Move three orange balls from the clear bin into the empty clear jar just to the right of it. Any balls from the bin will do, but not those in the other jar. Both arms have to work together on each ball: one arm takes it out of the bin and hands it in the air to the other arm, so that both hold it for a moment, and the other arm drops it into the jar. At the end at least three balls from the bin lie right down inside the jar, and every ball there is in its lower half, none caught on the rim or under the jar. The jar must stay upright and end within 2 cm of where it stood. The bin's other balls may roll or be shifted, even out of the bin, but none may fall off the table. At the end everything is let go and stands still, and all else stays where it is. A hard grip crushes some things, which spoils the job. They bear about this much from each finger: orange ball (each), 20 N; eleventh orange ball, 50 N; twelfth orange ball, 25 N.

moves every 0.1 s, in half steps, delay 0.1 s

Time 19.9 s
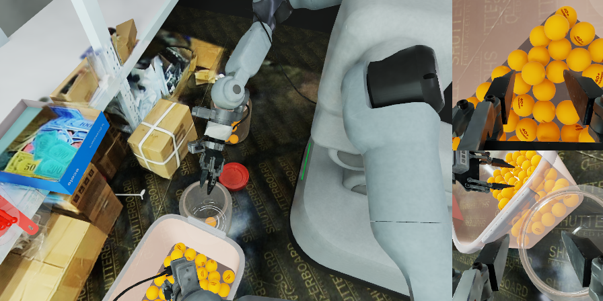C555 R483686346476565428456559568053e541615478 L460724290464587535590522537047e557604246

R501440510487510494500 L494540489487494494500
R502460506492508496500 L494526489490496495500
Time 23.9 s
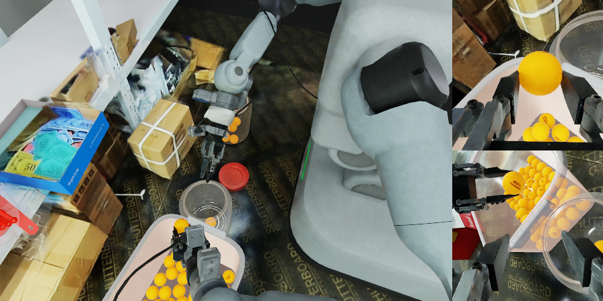C555 R483676347475561425462565566053e544614483 L471685324462547579592528528037e572600246

L547488590518508509500
L541498577515506506500
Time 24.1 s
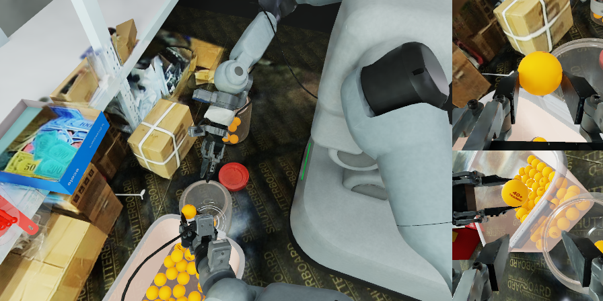C555 R483676347475561425462565566053e544614483 L476684333462541583592529527037e575603247

L532498563513506506500e525542523
L518498540510504503500e522538522
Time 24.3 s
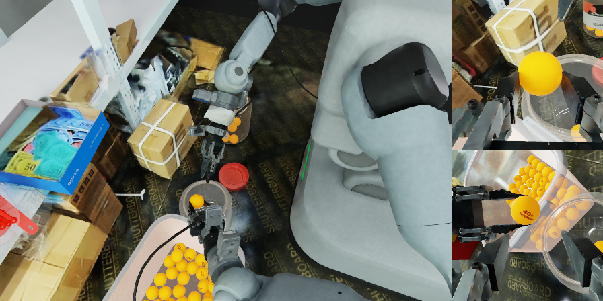C555 R483676347475561425462565566053e544614483 L479684339464537586592530526037e577606249

L512498528507502502500
L502496512
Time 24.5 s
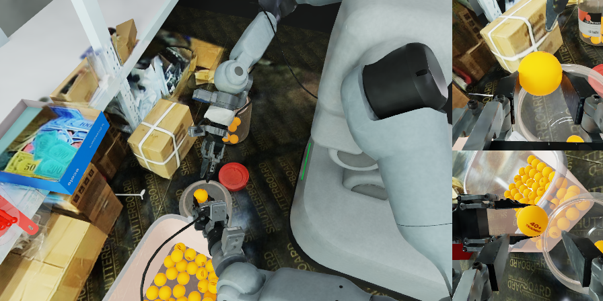C555 R483676347475561425462565566053e544614483 L480684342464535587592529526037e579609251

L501498504
L498496501
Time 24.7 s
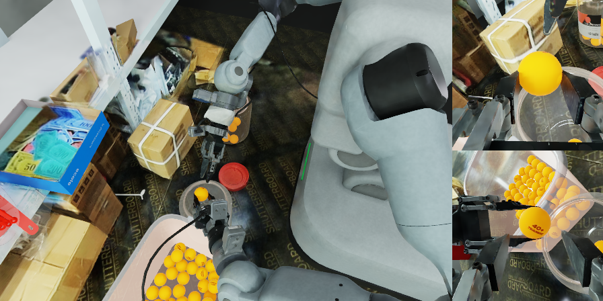C555 R483676347475561425462565566053e544614483 L481684342464534587592529526037e579610251

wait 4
R497508491
R496516482500502500500
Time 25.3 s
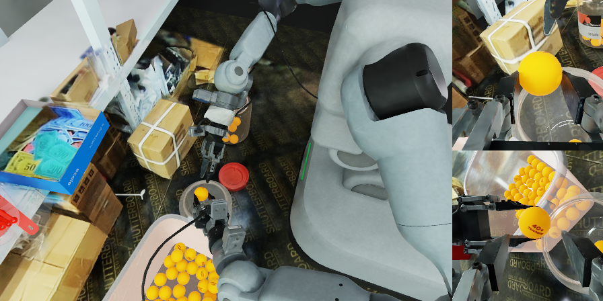C555 R483677347475561425462565566053e544614482 L481684342464534587592530526037e579610251

R494524475
R495530472
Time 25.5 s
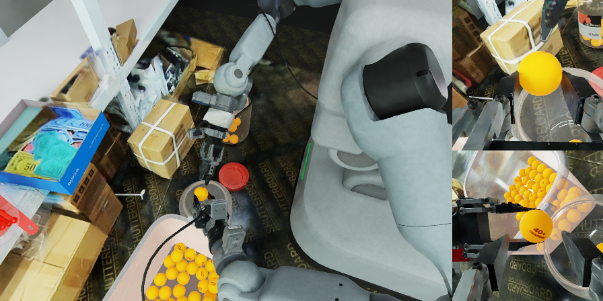C555 R482678344474561425462565566053e543616480 L481684342464534587592530526037e579610251

R491528473
R492526477
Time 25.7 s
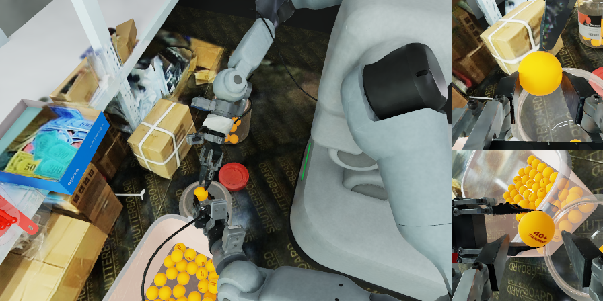C555 R482681341474561425462565566053e542617478 L481684342464534587592530526037e579610251

R492520484
R495518485
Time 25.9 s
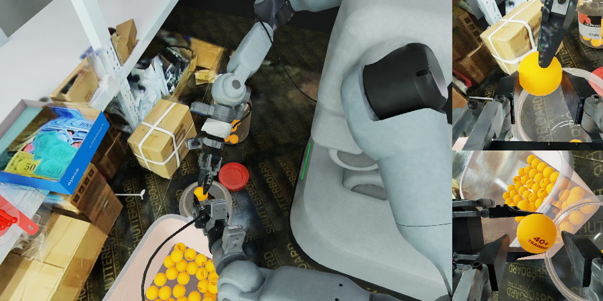C555 R481683340474561425462565566053e541618476 L480684342464534587592530526037e579610251

R496512489500502500494
R499510492500500500494
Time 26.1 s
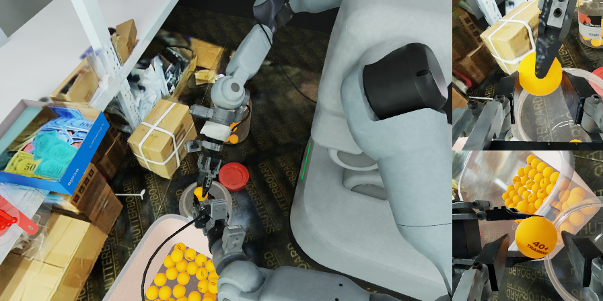C555 R480683338474561425463565566052e540619474 L480684342464534587592530526037e579610251

R499506498502500499488
R500504500502500499488
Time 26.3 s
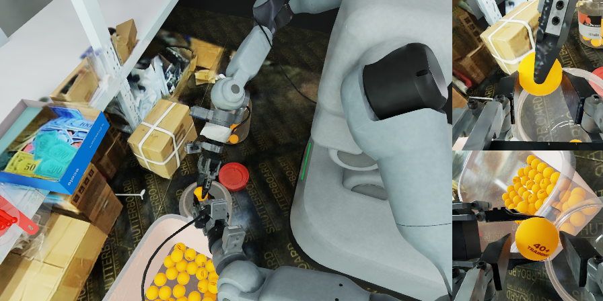C555 R480684338474562426463565567045e540619474 L480684342464534587592530526037e579610251

R501502497500500500488
R501500497500500500493
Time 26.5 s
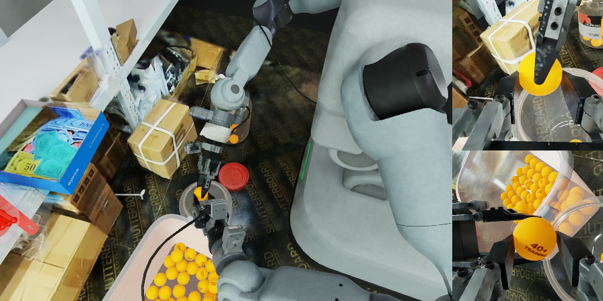C555 R480684338474562426463565567038e540619474 L480684342464534587592530526037e579610251

hold
hold
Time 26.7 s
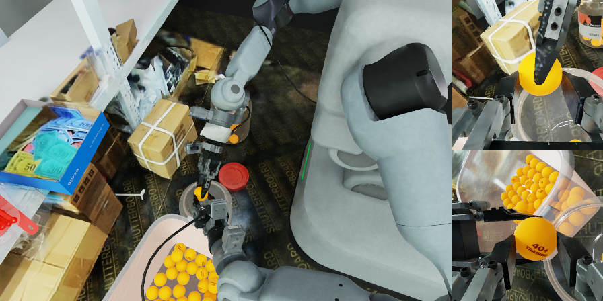C555 R480684338474562426463565567037e540619474 L480684342464534587592530526037e579610251

L500500500500500500514
R501502497500500500506 L500500500500500500510
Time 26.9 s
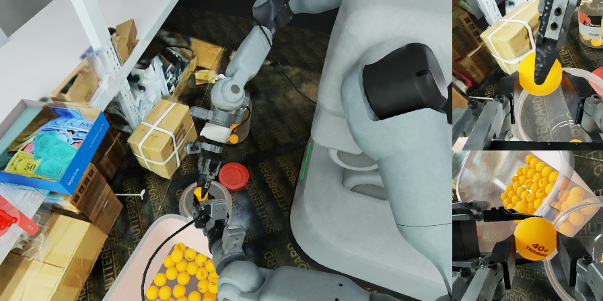C555 R480684338474562426463564567037e540619474 L480684342464534587592530526040e579610251

L500500500500500500506
hold
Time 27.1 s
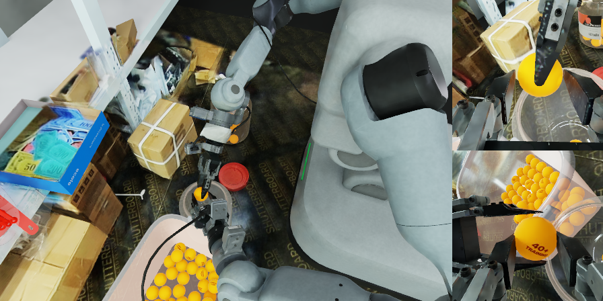C555 R480684338474562426463565567037e540619474 L480684342464534587592530526047e579610251

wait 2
L497500492497500499500
L494500483
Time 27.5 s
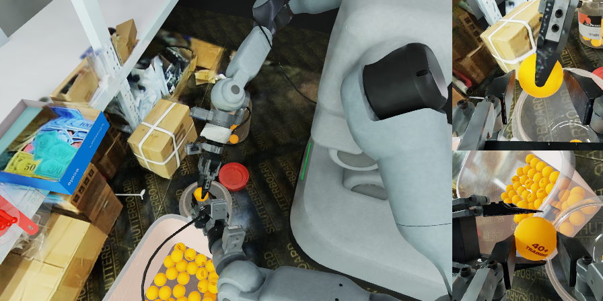C555 R480684338474562426463565567037e540619474 L480684342464534587592530526047e579609251

R501512504503496503500 L489500461492498496500
R502524506506492506500 L485502444489496493500
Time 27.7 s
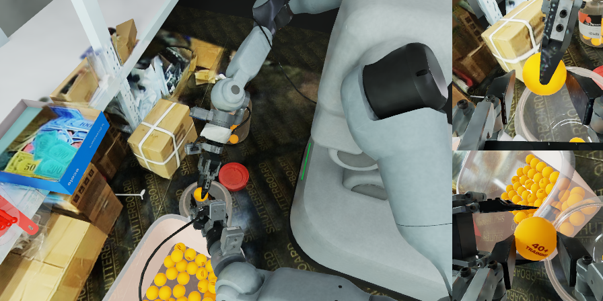C555 R480685338474561426461564567037e540619473 L480684339465536586592529525047e578607250

R505550515516486509500 L473500420485496494500e498474488
R509572520522482514500 L469498407483496493500e498474488
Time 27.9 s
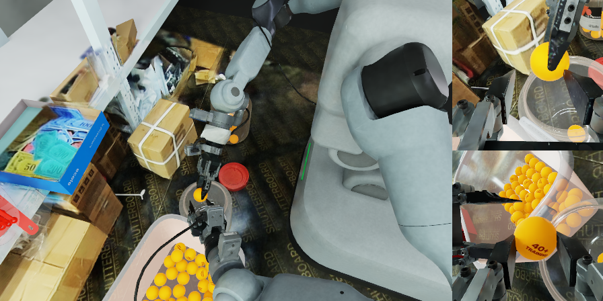C555 R481690339475565428456559568037e539619473 L477683332465541584593528525047e578604249

R503566516520482514500 L470514400479494488500
R503558516518484511500 L470526400475492487500
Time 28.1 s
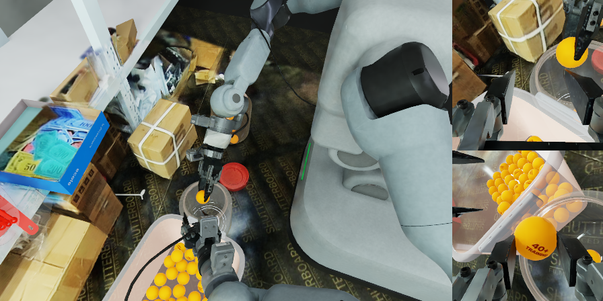C555 R482697341476568431448551569037e537618471 L474684322465548581593527525047e577601247

R499538511513490506516 L476550409470492485500
R500524506508494504516 L481568420467492484500
